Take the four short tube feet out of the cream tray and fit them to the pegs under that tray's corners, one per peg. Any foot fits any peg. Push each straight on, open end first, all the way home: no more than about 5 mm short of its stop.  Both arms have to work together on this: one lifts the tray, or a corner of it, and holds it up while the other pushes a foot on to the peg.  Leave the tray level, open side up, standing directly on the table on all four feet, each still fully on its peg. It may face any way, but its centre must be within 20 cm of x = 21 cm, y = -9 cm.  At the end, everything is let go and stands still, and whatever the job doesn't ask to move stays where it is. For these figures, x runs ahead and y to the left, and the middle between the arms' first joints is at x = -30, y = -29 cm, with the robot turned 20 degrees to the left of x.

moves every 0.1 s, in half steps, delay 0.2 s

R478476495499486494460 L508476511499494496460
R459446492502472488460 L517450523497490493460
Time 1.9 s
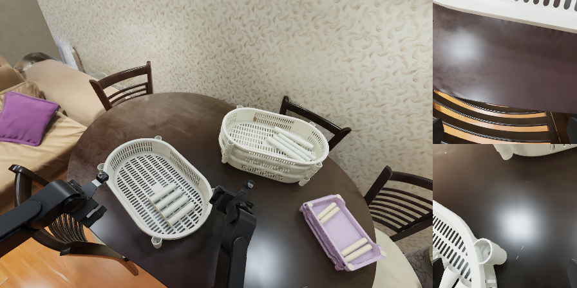C546 R535667344491560580590540481099e540683243 L420672327497596529583519448099e368623256

R446434494506468483464e560492547 L527438536501490492460e510462546
R450434497507468481484e569488556 L526438542503492490472e509450548
R443454492501464476500 L512456530500494498488
R436462493501468480500 L510470526496490497500
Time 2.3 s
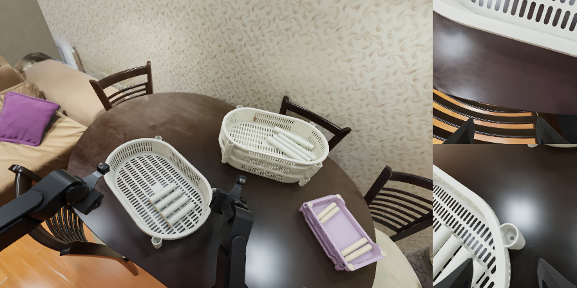C546 R526662341481565573595531498049e544682247 L425662330501596527588513453040e370620261

R432468492499468482500 L518474527497490495500e513464536
R439472491497470479500e566470576 L520466531499490494500e511452538
R438478493497470479500e677404650 L508464531500492498500
R447486492499464467500e688352686 L512472528499492496500
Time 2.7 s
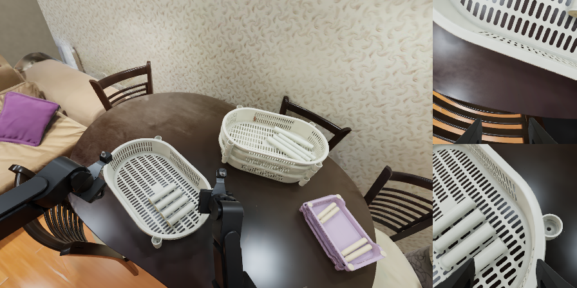C546 R511658338471572564596524516049e555675261 L428657334502597524591508460037e372614267

R445492492499466465500 L516478527497490495500e516462533
R431494486496466471500 L518470531499490494500e516450533
R428504484490468474500e493376622 L507466533500490498500
R441506492492472471500 L514476530497490495500
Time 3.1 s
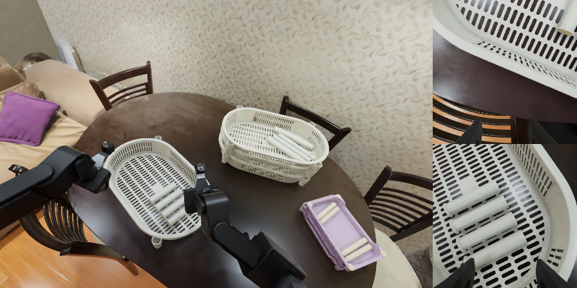C546 R498657334470580552592511537049e576653289 L431652338505598522594503465037e374609272

R446506498494476473500 L518480529495490493500e520462531
R437510491490476474500 L519472535499488494500e520450531
R423512487487474476500e421412570 L507466539500486500500
R419504490491474477500 L515474534497488493500
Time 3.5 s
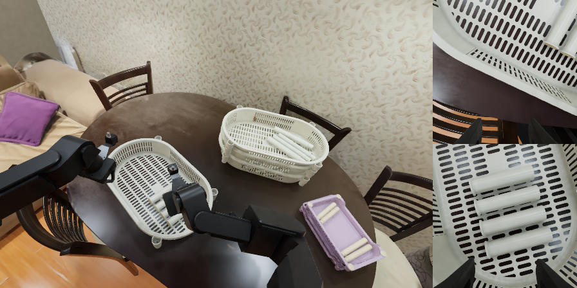C546 R489659331476588541586500551049e571635305 L435648342509598519596496472037e377604277

R451500501496486483500 L511488522499492496500
R452510495492488485500e437450529 L510480526501490496500e516456518
R445516490487486478500e421438531 L513470534499488494500e521442523
R447500503498488484500 L501472533502492502500
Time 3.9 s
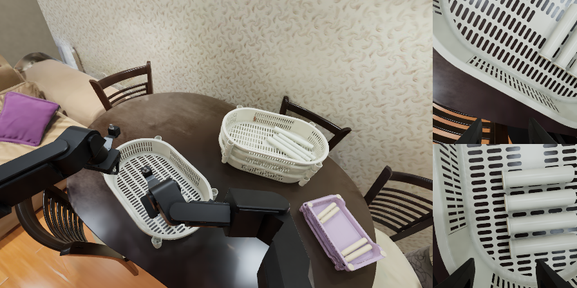C546 R477662328483594528578496563049e558624314 L438645346512598516597492479037e380599281

R446504496496490485500 L510482528499490496500
R458516494491492480500e432458513 L510488526497488495500
R454512499493492481500e423448513 L516486531497488495500e525460522
R463496507501494490500 L511484522501494496500e518450515
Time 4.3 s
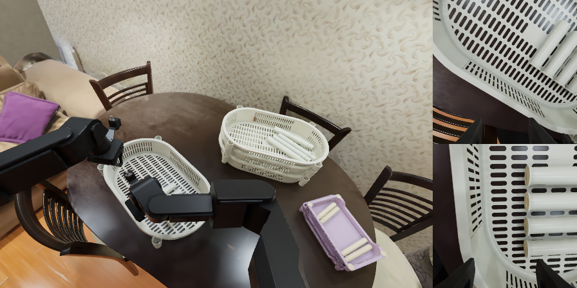C546 R468666325492598518572492569049e546617318 L440641350513598516598489486037e383592285

R477502505499498492500 L494480525503494505500
R482510501495498489500e459464504 L499488518498492498500
R472508498495498489500e449454503 L501494518498492498500
R475494509503496490500 L508492517500494498500e517470510
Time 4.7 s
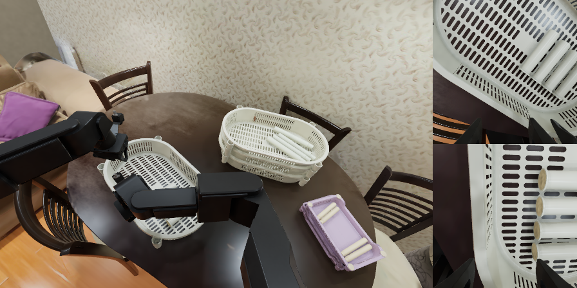C546 R462669323501599510569492572049e536611319 L443639354516598515598485491037e387586287

R481498505501498494500 L506490515e515464508
R488504502499500492500 L495486520501496504500
R484504500499498492500e460458498 L499488518500494500500
R480502499499498494500e456448498 L502492516
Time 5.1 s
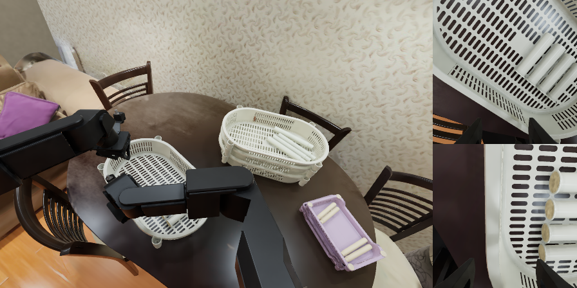C546 R459669323506599510568489573049e529605319 L445638355518597514598483494037e389584289

R486490512507496493500 L502492512500496498500
R493492509 L501492510e508478501
R497498506 L497492508e506478501
R495496503 L491490509503500507500
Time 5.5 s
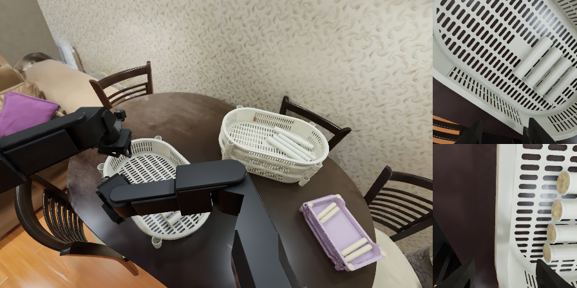C546 R456670323508599508567488573049e524601319 L446638356519597513598481496037e391583290

R495496503 L495494509
R496496501 L495496507
R496494501 L499494506
R498496502 L499494504
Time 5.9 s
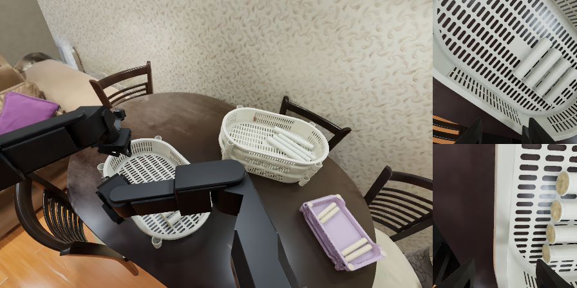C546 R456670323509599509567488574049e524601319 L445638357518597514598482497037e391581290

L500498502
hold
hold
hold
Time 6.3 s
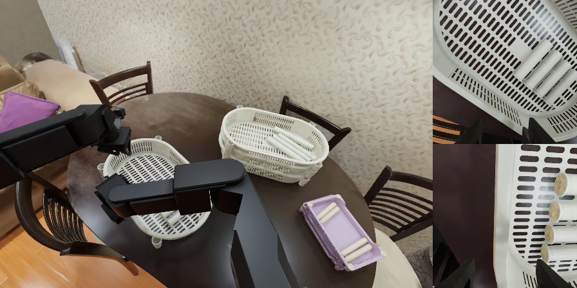C546 R456670323509599509566487574049e523601319 L445637357518597514598483497037e391580290

hold
R502524502
R504548503500502502500
R506568501
R509580493e491534495
R509556495e488510496
R508540499
